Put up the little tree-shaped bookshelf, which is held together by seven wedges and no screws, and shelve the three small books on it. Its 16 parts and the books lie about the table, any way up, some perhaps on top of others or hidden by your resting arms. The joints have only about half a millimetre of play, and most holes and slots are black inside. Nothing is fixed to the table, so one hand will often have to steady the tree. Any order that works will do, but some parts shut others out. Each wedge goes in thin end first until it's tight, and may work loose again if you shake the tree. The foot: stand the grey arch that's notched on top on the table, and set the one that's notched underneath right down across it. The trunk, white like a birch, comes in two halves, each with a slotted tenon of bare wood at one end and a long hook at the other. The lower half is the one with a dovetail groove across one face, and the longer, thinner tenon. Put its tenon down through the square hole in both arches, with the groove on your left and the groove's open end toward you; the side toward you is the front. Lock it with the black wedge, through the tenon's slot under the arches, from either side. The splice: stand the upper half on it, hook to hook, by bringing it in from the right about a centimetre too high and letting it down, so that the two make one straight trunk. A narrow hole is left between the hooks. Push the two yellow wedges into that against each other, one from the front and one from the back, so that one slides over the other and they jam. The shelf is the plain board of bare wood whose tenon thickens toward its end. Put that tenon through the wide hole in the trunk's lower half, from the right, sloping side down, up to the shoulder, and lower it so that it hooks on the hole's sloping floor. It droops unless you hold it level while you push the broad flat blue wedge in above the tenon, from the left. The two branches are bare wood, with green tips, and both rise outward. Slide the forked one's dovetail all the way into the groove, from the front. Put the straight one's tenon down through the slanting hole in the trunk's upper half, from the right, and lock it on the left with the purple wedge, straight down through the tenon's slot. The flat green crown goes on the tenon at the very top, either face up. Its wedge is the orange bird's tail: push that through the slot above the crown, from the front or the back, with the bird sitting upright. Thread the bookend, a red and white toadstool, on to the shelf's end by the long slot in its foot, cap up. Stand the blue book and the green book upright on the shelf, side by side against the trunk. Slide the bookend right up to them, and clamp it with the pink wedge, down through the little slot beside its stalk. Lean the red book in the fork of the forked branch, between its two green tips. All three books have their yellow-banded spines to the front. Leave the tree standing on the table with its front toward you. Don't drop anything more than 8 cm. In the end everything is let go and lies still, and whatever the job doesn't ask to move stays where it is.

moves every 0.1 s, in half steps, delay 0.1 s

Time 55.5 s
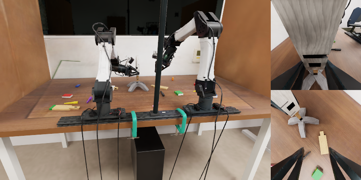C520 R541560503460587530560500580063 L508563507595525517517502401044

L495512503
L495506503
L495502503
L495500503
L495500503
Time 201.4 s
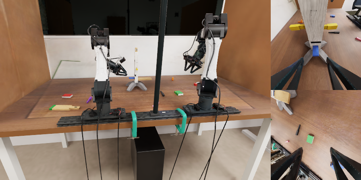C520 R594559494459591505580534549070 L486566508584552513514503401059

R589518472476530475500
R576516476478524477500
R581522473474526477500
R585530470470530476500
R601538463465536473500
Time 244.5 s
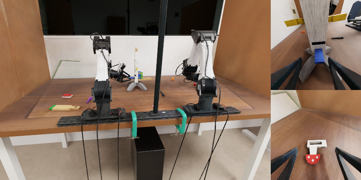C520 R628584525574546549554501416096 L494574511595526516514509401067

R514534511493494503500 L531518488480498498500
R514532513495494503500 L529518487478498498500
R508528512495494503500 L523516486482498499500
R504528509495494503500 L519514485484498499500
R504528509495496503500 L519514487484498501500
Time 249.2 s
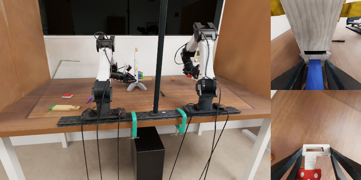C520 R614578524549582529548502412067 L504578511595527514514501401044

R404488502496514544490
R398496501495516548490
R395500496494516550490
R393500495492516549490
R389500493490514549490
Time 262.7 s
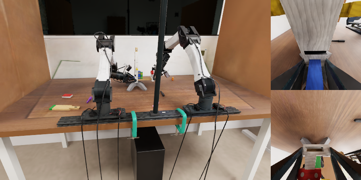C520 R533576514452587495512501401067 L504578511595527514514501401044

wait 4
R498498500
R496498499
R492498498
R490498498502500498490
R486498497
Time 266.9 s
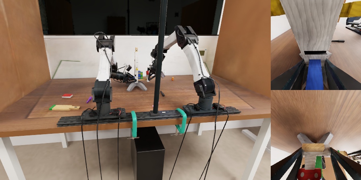C520 R524576512453588497509502400067 L504577510595527514514501401044

R462498497498496512500
R460498498498496512500
R460498498498496512500
R458498498498496512500
R452498497497494514500
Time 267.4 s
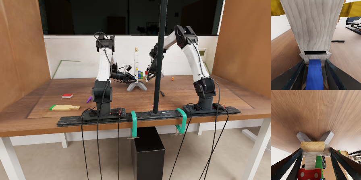C520 R522576512453588498508502400067 L504577510595527514514501401044

R452498497499494514500
R446498496499494516500
R442498493497494516500
R442498493497494516500
R445498491495494515500 L504500499
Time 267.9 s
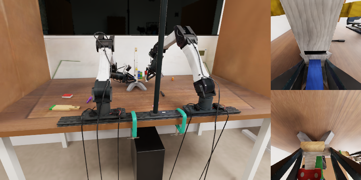C520 R521576512454589499508503400067 L503577511595527514514502401044

R445498491495494517500 L504500499
R445498491497494518500 L504500499
R445498491495492517500 L506500499
R447498492495492517500 L506500499
R447498492495492517500 L507500497
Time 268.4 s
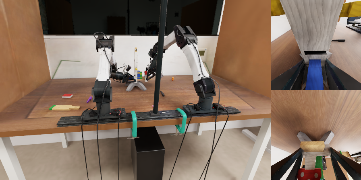C520 R521576512454589499508503400067 L503577511595527515515503401044

R447496492495492517500 L509500498
R449496490495494517500 L509500498
R500500500500500500500 L509500498
L509500498
L509500498
L509500498
R511500504502502498500 L507500497
R525498509503504496500 L507500497
R535498511503506494500 L507500497
R540498514505508495500 L506500499
R538498515505506495500
R533496510503504496500
R529496508500504498500 L494500501
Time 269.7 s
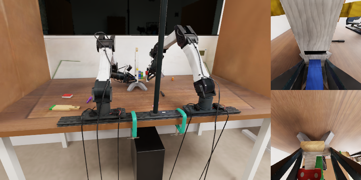C520 R522576512455589499507502400067 L504578510595527513514501401044

R522498510502502498500 L494500501
R517500516 L494500501
R515502519504502499500 L494500501
R513502519506500499500 L494500501
R515502519 L494500501
R517502520 L495500503
R517502520 L495500503
R517502520 L496500501
R513502519
R513502517
R511502516
R509502514
R509502514
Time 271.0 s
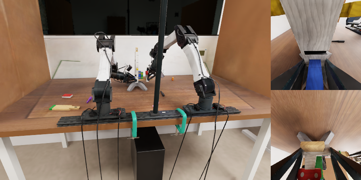C520 R522576512454589499508503400067 L505577510595527513514501401044

R509502514
R510502512
R505504517505506495500
R500504520505508493500
R495502517507504495500
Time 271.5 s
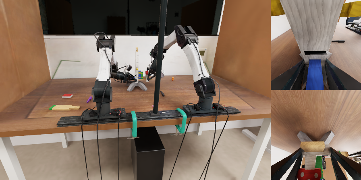C520 R522576512453588499508503400067 L504577511595527514514501401044

R489500516507502497500
R483496513508498500500
R483496513508498502500
R483496505504498501500
R482498499500498500500
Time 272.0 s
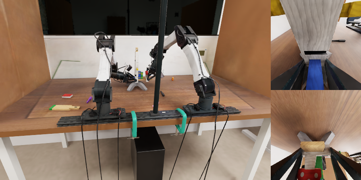C520 R522576513453588499509504400067 L504578511595528514514502401044

R481498492498498502500
R481498492
R483500493496502497500
R485502491495506495500
R480502496497506495500
R477502502501504496500
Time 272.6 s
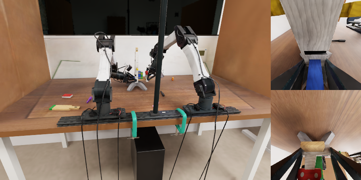C520 R522576513453588499509504401067 L504578511595528514514502401044

R475502505505504497500
R471500503504500501500
R467498502504498503500
R464496499503496507500 L503500496
R464496499503496507500 L503500496
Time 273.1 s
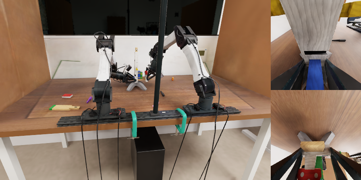C520 R521576513454589500510505401067 L503577511595527515514503401044

R500500500500500500500 L505500497
L505500497
L503500496
L503500496
R500514478490498498500 L498500502500500500490
R507530454481498494500 L493502505500498500490
R506530456481498494533 L493502505
R506528458483498495533 L493502505
R500528457482498497516 L493500507
R493526452480498498500 L492500509506498501490
R489526451480498500500 L492500509506498501490
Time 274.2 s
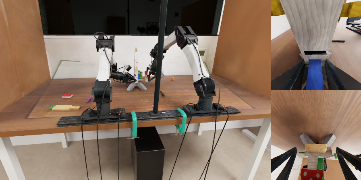C520 R523577514455589501510506401099 L503578510595527514515500401044

R489526451480498500500 L492500509506498503490
R490522455482498500500 L492502509506500503490
R490514467485500501500 L495500507506500503490
R496484487493500503500 L496500509507500503490
R506458501499502504500 L496500509507500503490
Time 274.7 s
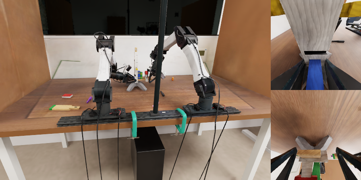C520 R524579510456590495510499400099 L503577510595526514515500401044

R515436517507502505500 L497500507506500503490
R517412536517504509500 L497500507
R524416531519498516495 L497500507
R535426521518492522495 L497500507
R529444520523482531495 L499500506
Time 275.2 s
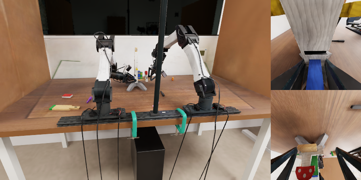C520 R527574510454589493509497400096 L503578510595527514514500401044

R521466518524476535495 L499500506
R513486519523470539495 L499500504
R510494520525468541495
R508498520526468544495
R507506518526468544495
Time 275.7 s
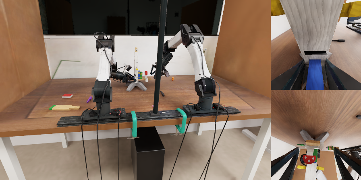C520 R532571513438578496520511403087 L503578511595528514515501401044

R501512515524468543495
R499512514524468543495
R486504509522474535495
R478494510519482526495
R473484511517488518495
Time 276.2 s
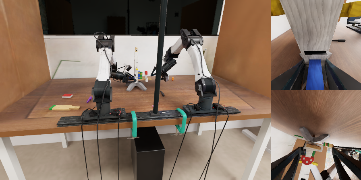C520 R533575514423563491531526409078 L503578511595528514515502401044

R478486508512492512495
R476490508510492510495
R473494505508492510495
R471494504508492510495
R474494507508494510495
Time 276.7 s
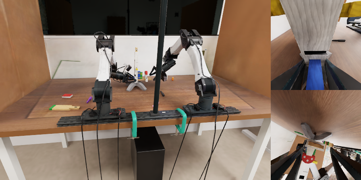C520 R530574515420559491533531411069 L503578511595528515515502401044

R482492507509496508495
R487494506505496505495
R489496504503498505495
R491496504503498505495
R491496502503498505495
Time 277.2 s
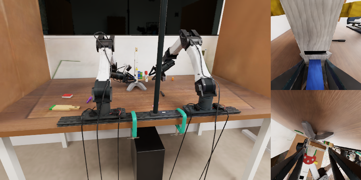C520 R529574515419558491533533412060 L503578511595528515515502401044

R491496504503498505495
R491498502504498503495
R494498501502498502495
R496498501502498500495
R496498501502498500495
